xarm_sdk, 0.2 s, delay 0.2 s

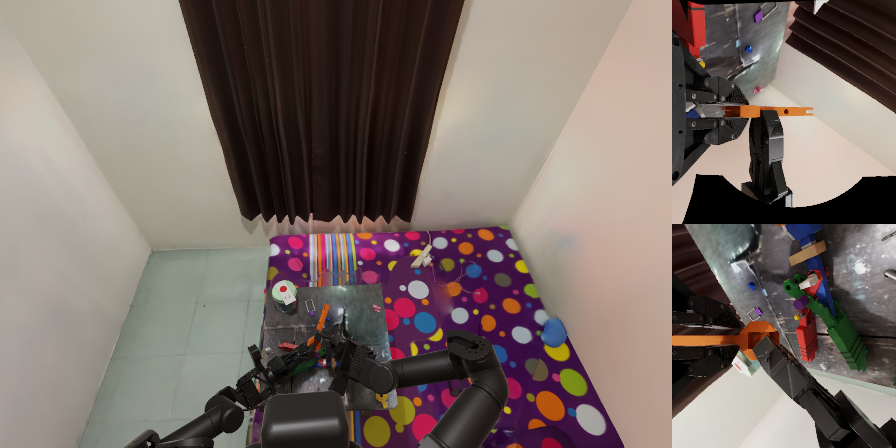R 446 -14 165, 61 49 -62, -7 82 57, 21. L 412 13 138, 61 -79 -2, -62 -49 62, 16. Camera -40 -46 1335, 65 -2 -76, 0 -100 2
right.set_servo_cartesian([446.1, -14.2, 164.5, 137.3, 32.5, 158.9])
right.set_gripper_position(161)
left.set_servo_cartesian([412.4, 13.3, 137.8, 91.8, -52.0, 36.2])
left.set_gripper_position(125)

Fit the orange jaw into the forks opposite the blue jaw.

right.set_servo_cartesian([417.1, -36.9, 193.5, 137.3, 32.4, 158.9])
right.set_gripper_position(169)
left.set_servo_cartesian([412.4, 13.3, 137.8, 91.7, -52.0, 36.2])
left.set_gripper_position(0)
